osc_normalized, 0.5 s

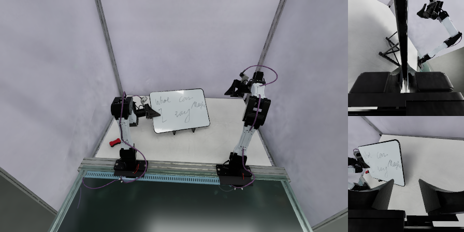R 437 -313 264, 63 66 -40, 46 -74 -49, 71. L 332 174 143, 35 -94 2, -58 -20 79, 7. Camera -538 17 894, 75 4 -66, 6 -100 0

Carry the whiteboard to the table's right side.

[0.195, -0.010, -0.302, 0.166, 0.134, 0.145, -0.60, 0.032, -0.141, -0.008, -0.007, -0.003, -0.132, 1.00]
